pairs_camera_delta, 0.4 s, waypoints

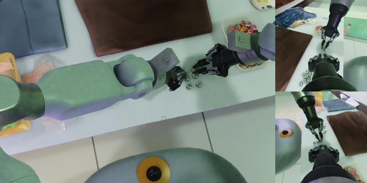R 169 -63 1282, -58 21 79, 1 -96 27, 15. L 133 -52 1279, 49 -6 87, 50 84 -22, 14. Camera 1229, 0 -27 -96

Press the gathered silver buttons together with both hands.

R: position x=-1 y=+11 z=-2 rotation rx=-0.2 ry=-0.1 rz=-0.3 grip=-7 | L: position x=+5 y=+7 z=-2 rotation rx=-0.2 ry=-0.1 rz=-0.2 grip=-14
